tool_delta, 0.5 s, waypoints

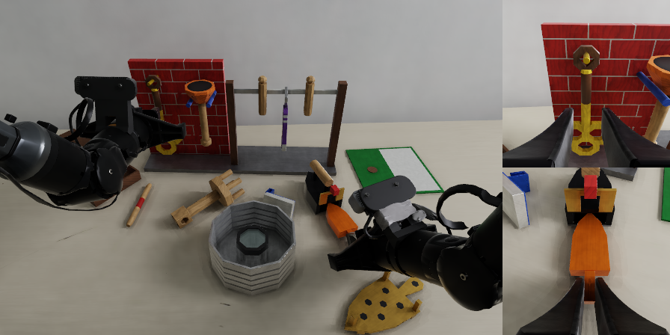R 159 428 353, -25 65 71, 95 1 33, 9. L -186 292 518, 5 19 98, 100 1 -6, 23. Camera 452, -1 62 78, 100 2 0

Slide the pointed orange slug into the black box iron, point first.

R524499527500500500491 L500500500500500500501
